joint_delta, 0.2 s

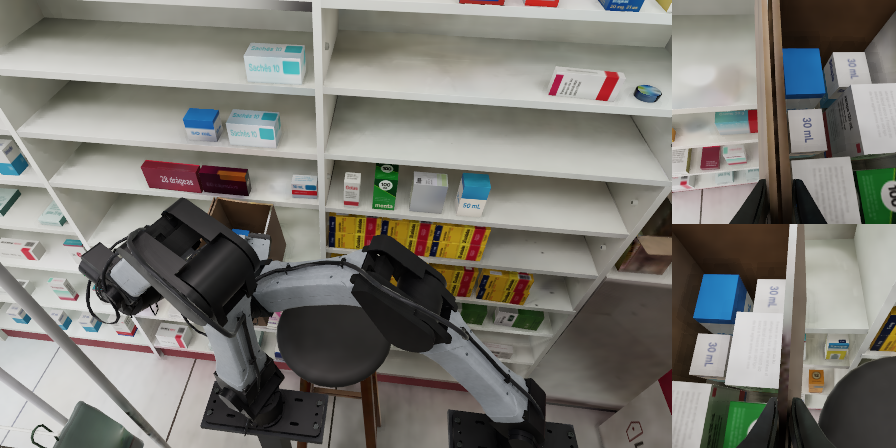R joints 77 135 104 -31 51 62, 243 278 172, 82 11 -56, 8 -99 -9, 8. L joints 65 90 40 -19 53 59, 242 414 173, 81 -14 -56, -11 -99 8, 13. Camera -265 55 886, 68 8 -73, 12 -99 0

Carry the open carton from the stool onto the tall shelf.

R490496478492435500495 L484505487511467484493
